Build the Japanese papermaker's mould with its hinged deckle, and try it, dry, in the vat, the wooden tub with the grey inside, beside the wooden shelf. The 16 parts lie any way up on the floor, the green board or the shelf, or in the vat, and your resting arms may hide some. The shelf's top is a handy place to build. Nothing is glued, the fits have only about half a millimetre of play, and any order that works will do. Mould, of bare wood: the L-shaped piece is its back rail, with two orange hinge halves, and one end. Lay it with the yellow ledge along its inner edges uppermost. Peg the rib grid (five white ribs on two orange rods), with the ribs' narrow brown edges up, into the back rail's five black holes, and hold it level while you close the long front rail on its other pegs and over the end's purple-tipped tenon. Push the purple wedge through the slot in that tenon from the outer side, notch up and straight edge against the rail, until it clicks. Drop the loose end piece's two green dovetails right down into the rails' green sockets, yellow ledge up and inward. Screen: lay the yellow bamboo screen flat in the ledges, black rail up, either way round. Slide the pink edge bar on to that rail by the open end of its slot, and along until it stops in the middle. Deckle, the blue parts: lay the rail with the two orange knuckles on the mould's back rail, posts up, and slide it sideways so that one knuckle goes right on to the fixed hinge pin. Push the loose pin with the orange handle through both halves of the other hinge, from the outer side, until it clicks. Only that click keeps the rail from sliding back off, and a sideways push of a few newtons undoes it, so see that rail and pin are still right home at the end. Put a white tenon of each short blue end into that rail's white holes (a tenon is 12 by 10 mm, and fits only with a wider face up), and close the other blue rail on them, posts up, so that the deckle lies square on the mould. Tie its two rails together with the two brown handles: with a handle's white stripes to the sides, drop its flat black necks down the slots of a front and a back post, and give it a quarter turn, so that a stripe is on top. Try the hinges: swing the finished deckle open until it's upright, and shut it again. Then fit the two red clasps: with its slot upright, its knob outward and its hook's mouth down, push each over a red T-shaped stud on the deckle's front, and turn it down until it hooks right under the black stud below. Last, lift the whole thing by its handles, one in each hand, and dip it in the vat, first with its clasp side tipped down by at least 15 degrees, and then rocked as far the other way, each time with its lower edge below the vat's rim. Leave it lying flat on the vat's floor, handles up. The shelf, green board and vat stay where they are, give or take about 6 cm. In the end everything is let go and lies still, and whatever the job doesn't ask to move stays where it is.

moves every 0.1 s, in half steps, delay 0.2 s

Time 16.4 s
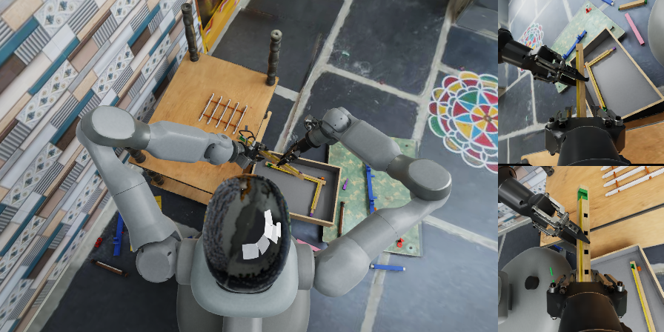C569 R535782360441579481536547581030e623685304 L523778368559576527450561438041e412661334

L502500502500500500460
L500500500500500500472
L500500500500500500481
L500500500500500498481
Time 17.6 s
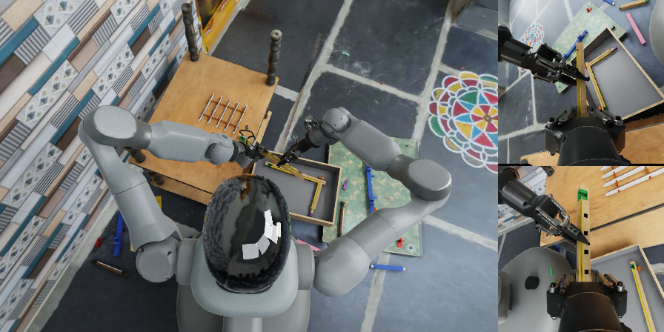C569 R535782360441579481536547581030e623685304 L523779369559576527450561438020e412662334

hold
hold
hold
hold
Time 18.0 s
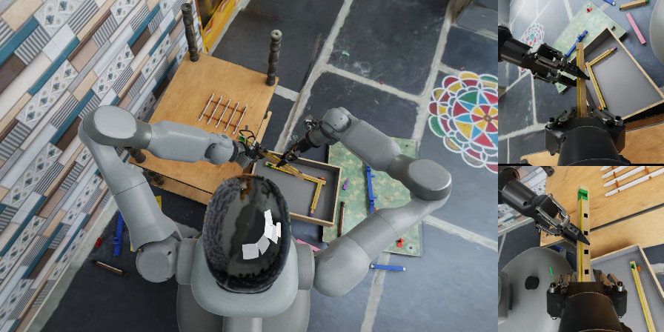C569 R535782360441579481536547581042e623685304 L523779369559576527450561438020e412662334

R514480505
R529460510
R551484521506502498500
R566520522508502495500e503478488
R547524511e496472498
R538538506504500496500
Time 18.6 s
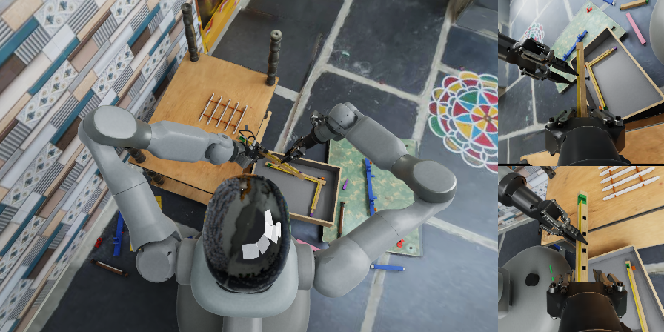C569 R542778363441579483535544583042e624683302 L523779369559576527450561438020e412662334

R536558506508498495500
R543570507508500495500
R530548504
R530546504506502498500
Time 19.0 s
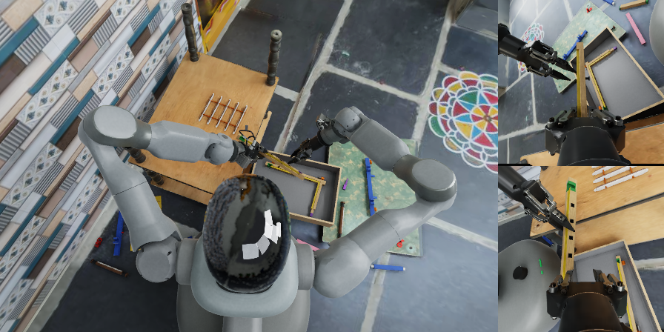C569 R549787365443581487535538585042e624682302 L523779369559576527450561438020e412662334

R537556508510500497500e502510500
R544568503508500497500e504516500
R532550500
R530548500506502496500 L490498507498494500490
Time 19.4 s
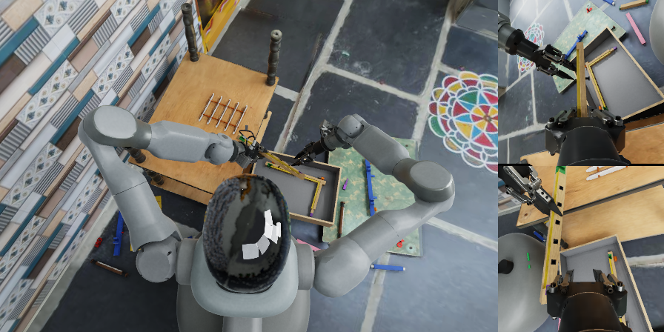C569 R555797367444583492535533588042e624685302 L523779369559576527450561438020e412662334

R538556506510500495500 L479498515496490500490
R546568499508500497500 L471500520496490500490
R534546502506502498500 L479502515498492500490
R534546502506502496500 L469500520494488500490
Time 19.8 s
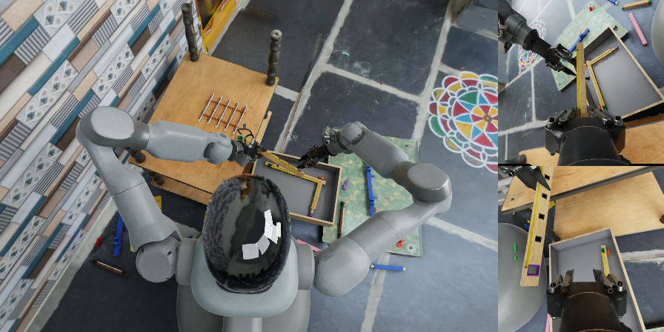C569 R561807367446584496535527590042e625689302 L520779371558576528454560435020e409662333

R538556504510500495500 L456500527490482499490
R546568499510500495500e511540487 L448500533490480499490
R534546498506500498500e509530487 L465502522494488500490
R532540502508502497500 L463500522494486500490
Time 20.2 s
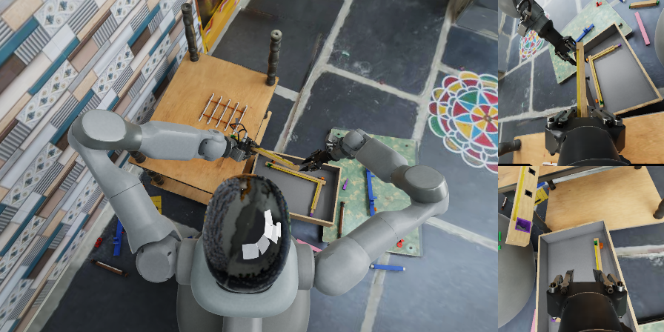C569 R567816368448585500535521591042e626693301 L514779374556577530460557428020e405662331

R538550506512500497500 L452500527490482499490
R548566497510500495500 L442500536490478499490
R538546496506502496500 L463498524494486498490
R536544496506502496500 L461500523494486498490
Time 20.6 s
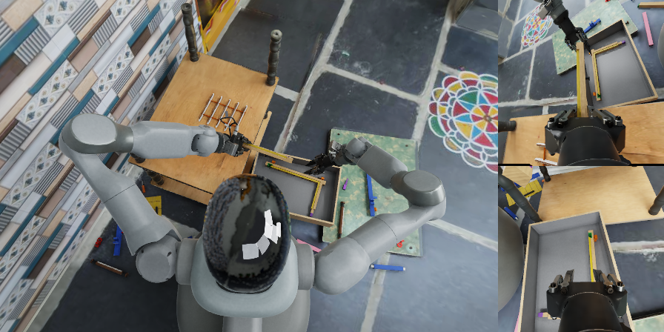C569 R573826369449586506534514593042e627698300 L506779379553579531469552420020e400663328

R542554499510500495500 L450500525490480499490
R552566493510500495500e505542486 L440500534490478499490
R536544496506500498500e505532488 L461498523494486498490e475512486
R530532500508502497500 L455500525494484498490e473514482
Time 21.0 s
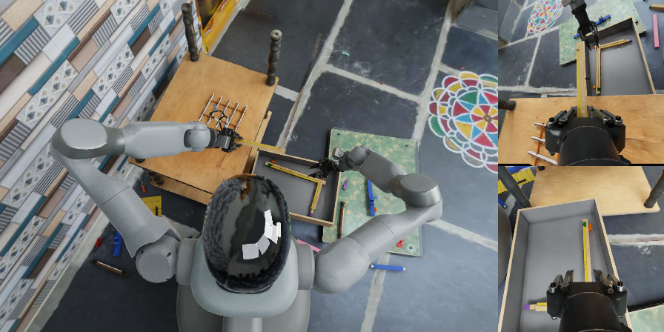C569 R580836369451586511534507594042e627703299 L497779383551580532480547414020e395664324

R532534504510500497500 L444498528490478497490
R534540492506500498500 L440498532490478497490
R524524494 L438496532490478497490
R508510497 L432496532488476495490
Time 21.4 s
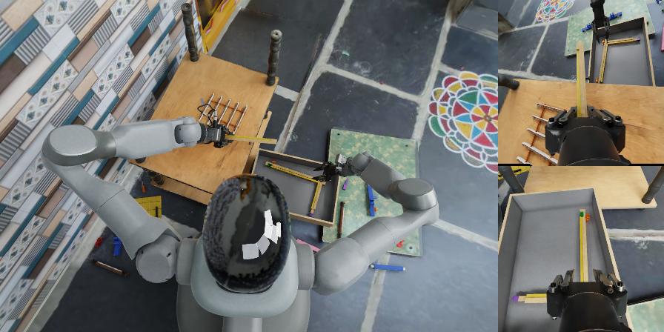C569 R586844369452586517534501594042e628708298 L486778388548581534494541409020e388667319

R502504498 L438494532490478497490
R502504498 L438496530492478497490
R502504498 L434496528490476495490
R502504496 L432500526490478497490
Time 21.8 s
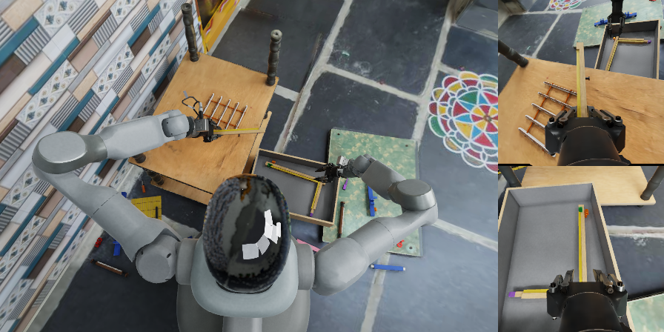C569 R587844369452586517534500594042e627709298 L474777394546582535510534407020e383668315

R502504496 L434500528490478497490
R502504496 L432500526490476495490
R502504496 L432500526490478495490
R502504496 L431500524490478495490
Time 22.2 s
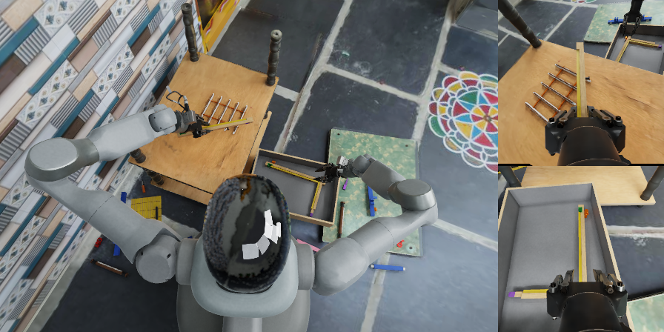C569 R587844369452586517534500594042e627709298 L463777398544583535524527407020e379670311

R502504496 L428500527490476497490
R502502498 L431502522490476497490
L431502522492478495490
L427502521490476495490
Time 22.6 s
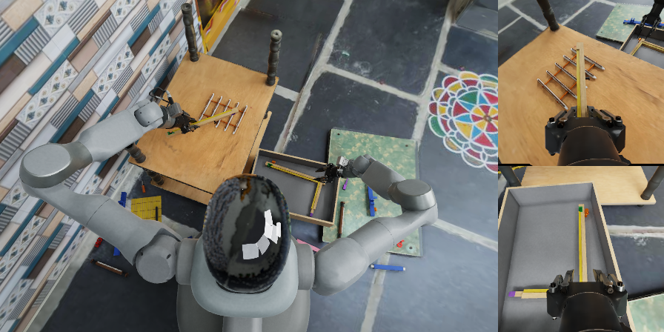C569 R587845369453586517534500594042e627709298 L448778403541584536541518411020e376672307

L427502521490476495490
L429502521492478495490
L425508517490476495490
L427510515490478497490
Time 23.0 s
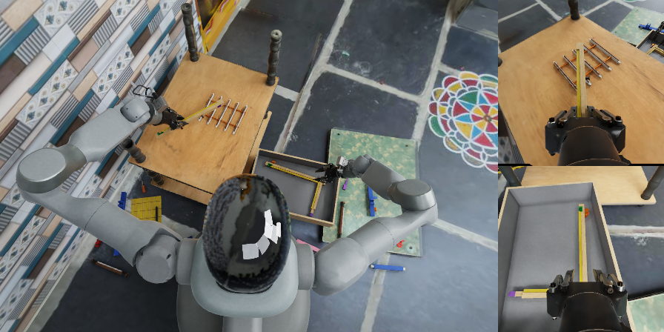C569 R587845369453586517534500594042e627709298 L435778406539585536555510417020e374674304

L431516512492480497490
L439520510492480497490e502496504
L446522505492484497490e506492508
L456514507494488498490
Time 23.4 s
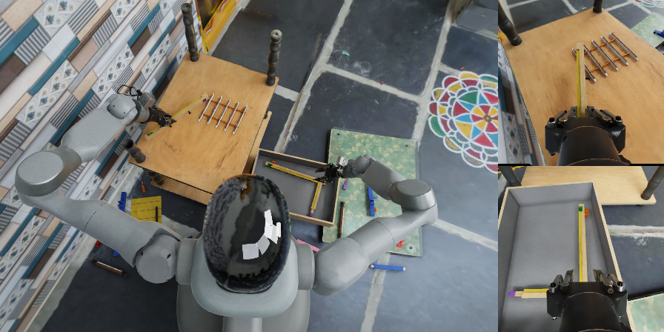C569 R587845369453586517534500594042e627709298 L422781408537586536568502426020e373676303

L474506506498492498490
L490514501
L496520500
L498522500e511494515
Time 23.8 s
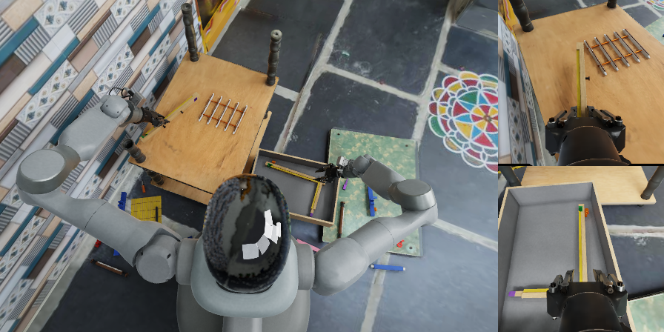C569 R587845369453586517534500594042e627709298 L416783409536586537571500430020e373675304

L498516502e511490515
L496516500
L496514500
L498516498
